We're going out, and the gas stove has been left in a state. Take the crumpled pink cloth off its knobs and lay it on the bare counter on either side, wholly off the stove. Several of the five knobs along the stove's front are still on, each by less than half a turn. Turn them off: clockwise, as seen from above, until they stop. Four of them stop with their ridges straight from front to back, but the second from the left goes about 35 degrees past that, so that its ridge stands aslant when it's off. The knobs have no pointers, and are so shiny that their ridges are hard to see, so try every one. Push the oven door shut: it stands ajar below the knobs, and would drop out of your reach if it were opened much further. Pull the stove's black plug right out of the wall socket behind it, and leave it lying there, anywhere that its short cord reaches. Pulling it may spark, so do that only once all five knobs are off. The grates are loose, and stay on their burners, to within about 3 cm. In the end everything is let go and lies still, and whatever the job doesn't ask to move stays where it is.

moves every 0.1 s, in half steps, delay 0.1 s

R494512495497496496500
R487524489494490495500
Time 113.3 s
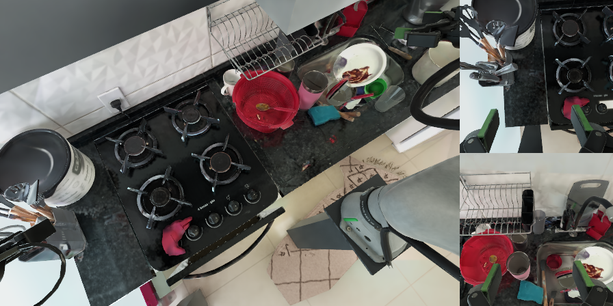C569 R609615380455555571584500554086e653586220 L406621255478590538587500550085e465571118

R473552478486480489500
R463574471480470481500
R447604459473456474500
R436626453468446469500
R424644446464438465500
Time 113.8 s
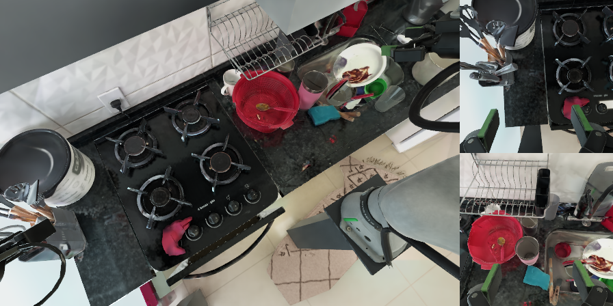C569 R602627374451566557576500565086e654584222 L406621255478590538587500550085e465571118

R420652441460436463500
R415650437461440457500
R411644435464444454500
R407634431470450448500e480392648
R399624424476456444500
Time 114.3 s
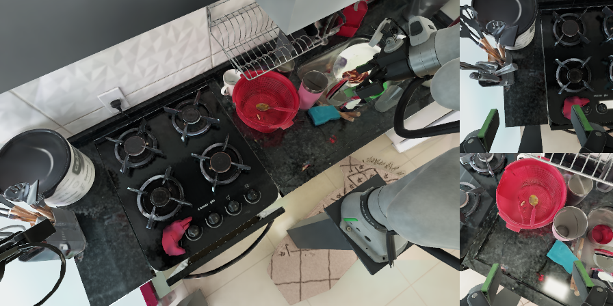C569 R584653361453586522549504587086e658572240 L406621255478590538587500550085e465571118

R391612418481464442500
R383602417488470443500
R374592415494472448500
R370586415497474452500
R363576412499474462500
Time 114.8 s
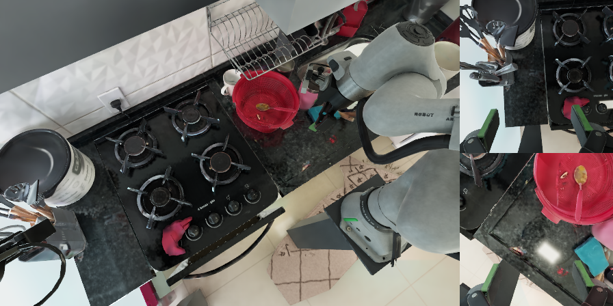C569 R562672343480598503527502596086e647556263 L406621255478590538587500550085e465571118

R357566413499472470500
R349554412501472480500
R346548410502470487500
R341544406502470492500
R341544401501470494500
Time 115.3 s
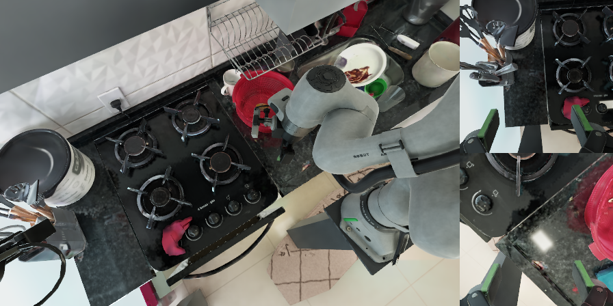C569 R537683323495600501507500600086e623547279 L406621255478590538587500550085e465571118

R338544399501470494500
R337546397501470494500
R335548396502470496500
R333550395502468496500
R333552395502468496500
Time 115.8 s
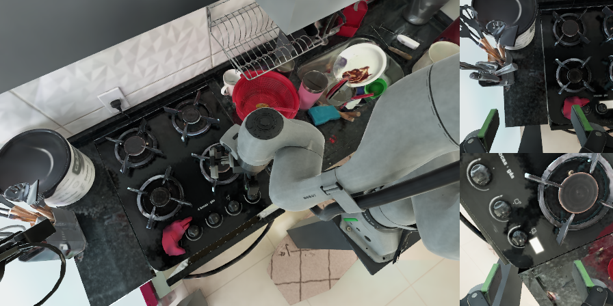C569 R510690302497600500486499599086e597547281 L406621255478590538587500550085e465571118

R331552394500468496500
R331552394500466496500
R331550394498466495500
R338548395498466495500
R341546397498466495500
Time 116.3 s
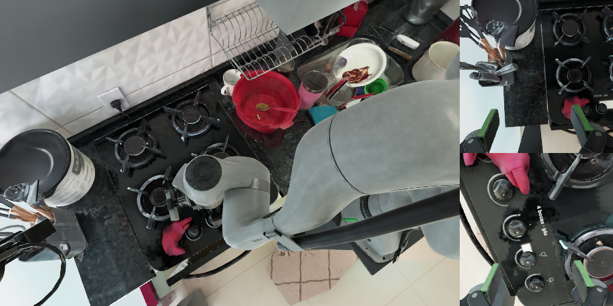C569 R483698281497600501466498594086e572555276 L406621255478590538587500550085e465571118

R360540408498470495500
R376536420499474493500
R403526442501478494500
R422518458500482496500
R451510478502488496500
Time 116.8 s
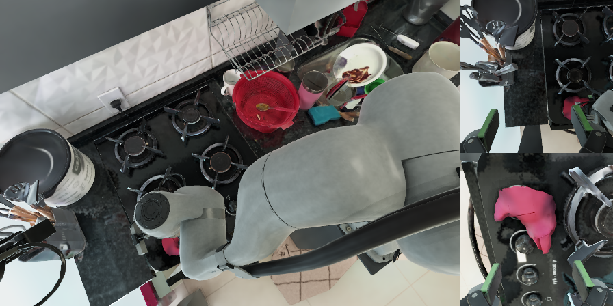C569 R461705265499600500452500588086e556567272 L406621255478590538587500550085e465571118

R469502491502492496500
R483496498502494496500
R491492500502494496500
R493492501502494496500
R496492500502494496500
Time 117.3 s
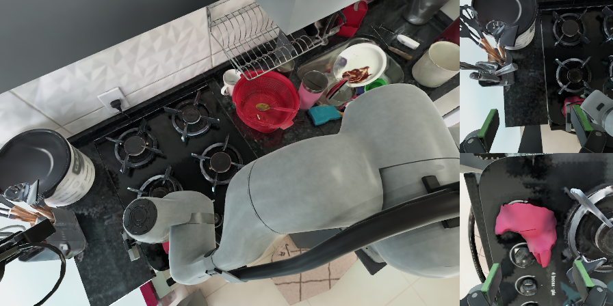C569 R457706263499600500450500586086e552571271 L406621255478590538587500550085e465571118

R496494500
R496498500
hold
hold
hold
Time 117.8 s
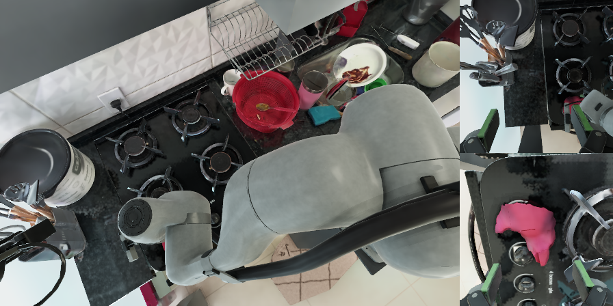C569 R456705263501600500448500585086e552571271 L406621255478590538587500550085e465571118

hold
hold
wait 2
R500510500500500500493
R502522501500500500493
R501550503500500500487
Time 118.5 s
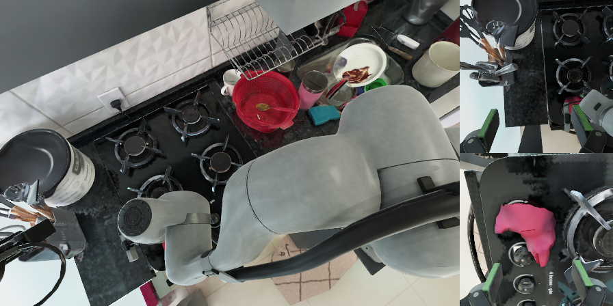C569 R456706263501600500448500585081e551572271 L406621255478590538587500550085e465571118

R499574502499500502492
R493588501500500504494
R488594501
R487582500
R487568500
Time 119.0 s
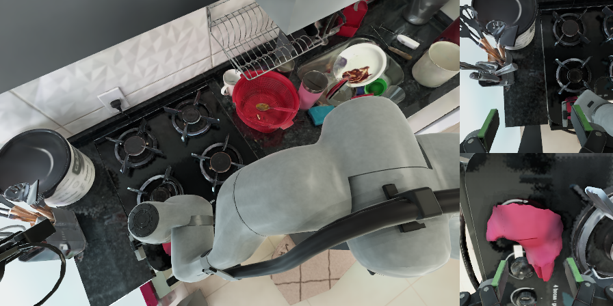C569 R458718263503600501448501585071e546577270 L406621255478590538587500550085e465571118

R485546499
R485530499
R487514500
R489508499
R491504500498500504460
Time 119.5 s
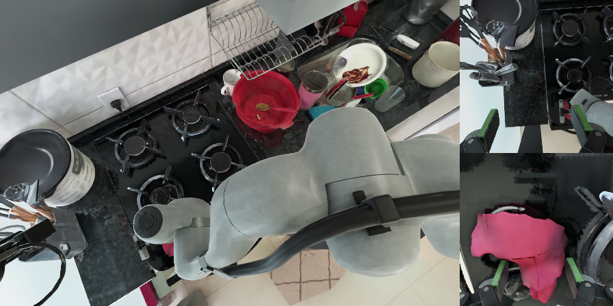C569 R458726263503600501447501585071e543582270 L406621255478590538587500550085e465571118

R491504500498500504460
R491502500498500504460
R494504499498500504460
R494504495498500504460
R495506487498500504460
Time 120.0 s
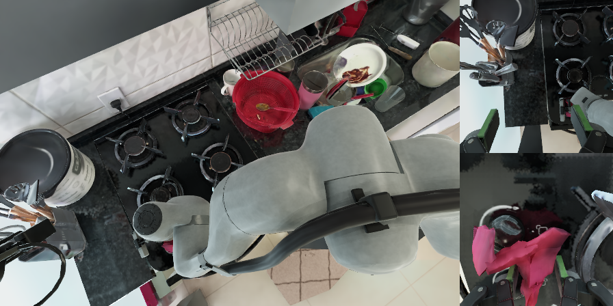C569 R457726265502600501447500585038e543582271 L406621255478590538587500550085e465571118

R500504487498500504469
R502504487499502502477
R504506495499502502478
R504504495500502500478
R504504495500502500478
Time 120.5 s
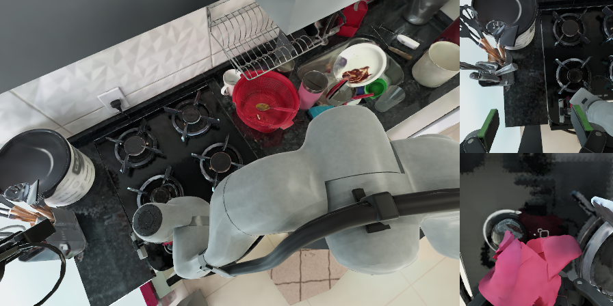C569 R456725264501600501447500585022e543582270 L406621255478590538587500550085e465571118

R506504496
R506504496
R506504496
R506504496
R506504496
R506506496
R506504496
R506504496
R505498498
R505490498
R506468496
R506448496
R509414495
R511384496
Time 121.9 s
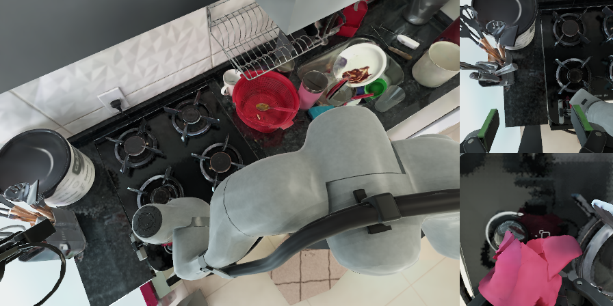C569 R455724263500600500446500584022e543581270 L406621255478590538587500550085e465571118

R519378502
R523384507
R529416509
R528446511500504496490
R528468511500504496490
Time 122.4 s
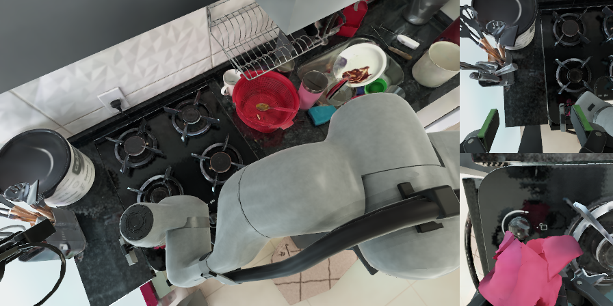C569 R454709261498600500446499584022e549574270 L406621255478590538587500550085e465571118

R526478510501504494490
R522478510500504496490
R517476510
R515476510
R511478510
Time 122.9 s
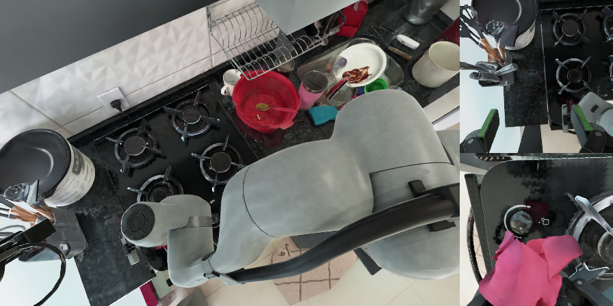C569 R456708261500600500447500585022e550572270 L406621255478590538587500550085e465571118

R507486508
R504496506
hold
R498506499
R496506498
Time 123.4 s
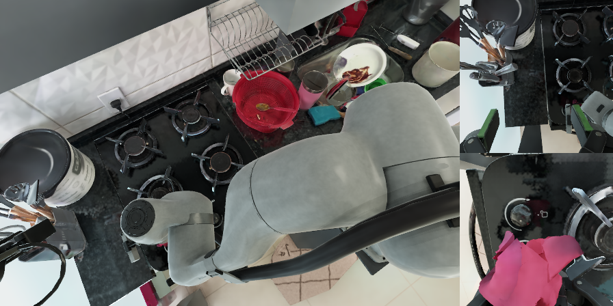C569 R458705262501600500448500585022e552570271 L406621255478590538587500550085e465571118

R495504497
R495504497
R495504497
R495504497
R495504497
R495504497
R507504503
R522502509
R558498523500498500490
R590492539
R625482554501496503490
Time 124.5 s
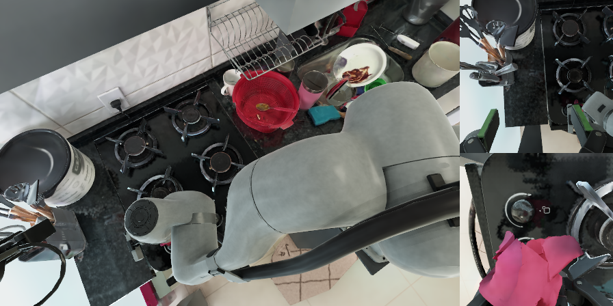C569 R461707263502600500448501586022e554569271 L406621255478590538587500550085e465571118

R651470564500492504490
R668464570500492504490
R677460574499490502490
R678464577500490500490
R676468578500488500490
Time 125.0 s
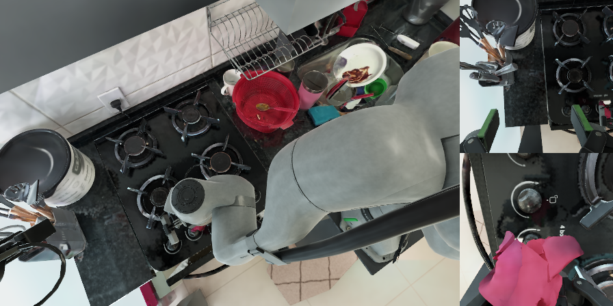C569 R485706275504600500447502585022e566559275 L406621255478590538587500550085e465571118

R669474582499488497490
R664478584499486497490
R658480587500486496490
R653482587500486496490
R647486591501486494490
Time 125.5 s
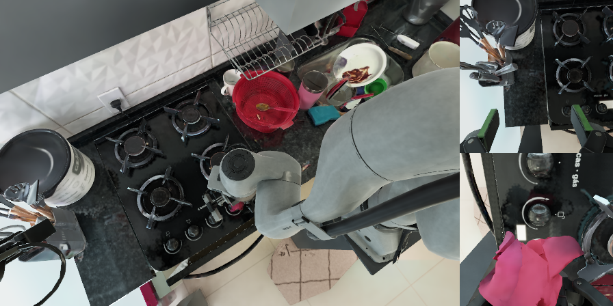C569 R515705290510600500444506583022e581551280 L406621255478590538587500550085e465571118

R643490591501484494490
R636494595499484493490
R632498595499484493490
R626504594500484491490
R620508591498486490490
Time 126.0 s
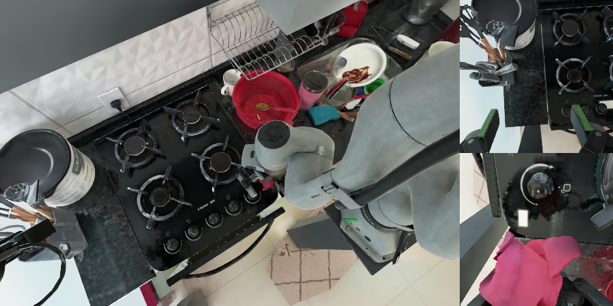C569 R540706308518598500441511580022e592548285 L406621255478590538587500550085e465571118

R602522583499486493490
R585534577498488495490
R557552561499488497490
R536570549501490498490
R519574534501490498490
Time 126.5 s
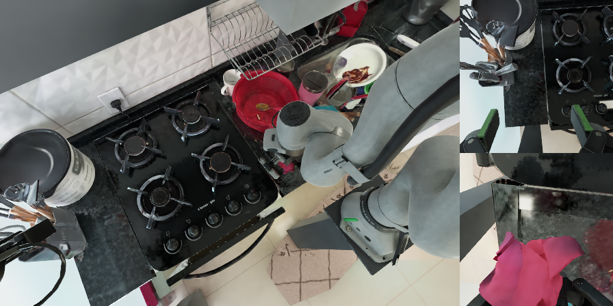C569 R557711322522597499439514578022e592549290 L406621255478590538587500550085e465571118

R510572525501490498490
R500556522501492498490
R495542520502492501490
R492526516501492503490
R491514514501494503490
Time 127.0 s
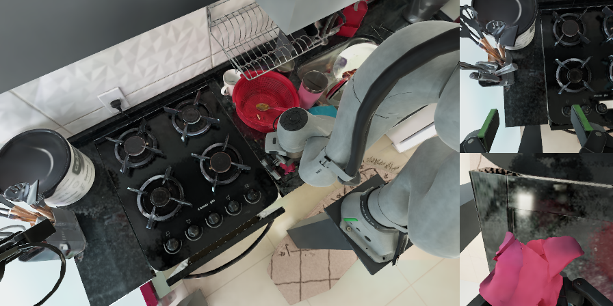C569 R560721324524597500438515577022e579554296 L406621255478590538587500550085e465571118

R490506511501494503490
R491502509501494503490
R491500509500494504490
R492500507500494504490
R495500506
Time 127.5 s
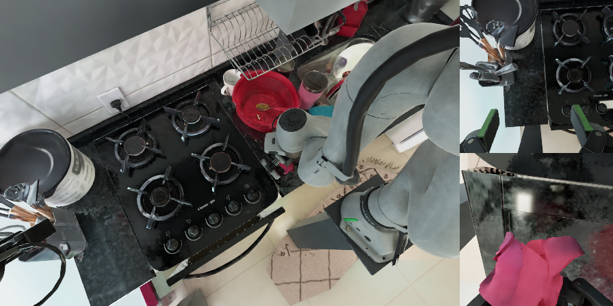C569 R560723325524597501437515577022e577555296 L406621255478590538587500550085e465571118

R496502503
hold
hold
hold
hold
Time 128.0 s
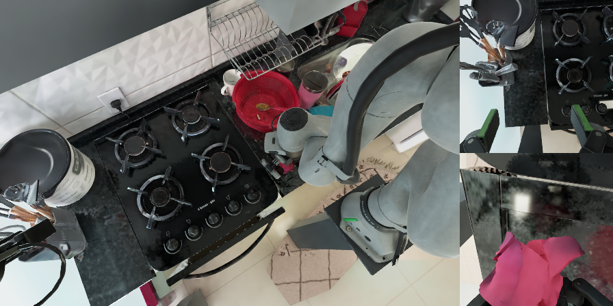C569 R559723326522597501436514575021e577555297 L406621255478590538587500550085e465571118

hold
hold
R499498502501500498540
R499498502501500498540
R500500500501500498540
R503500499499502497540
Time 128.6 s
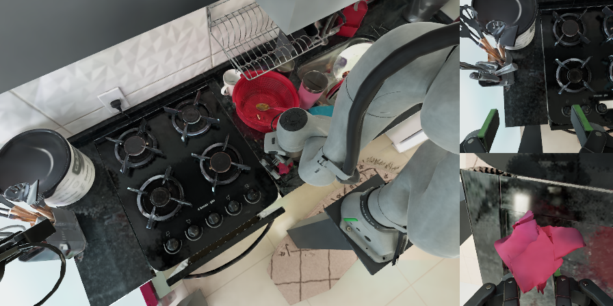C569 R559723326522598501435514575037e577555297 L406621255478590538587500550085e465571118

R503500499499502497538
R503500499499502497528
R503498499499502497519
R503498499498502499509
hold
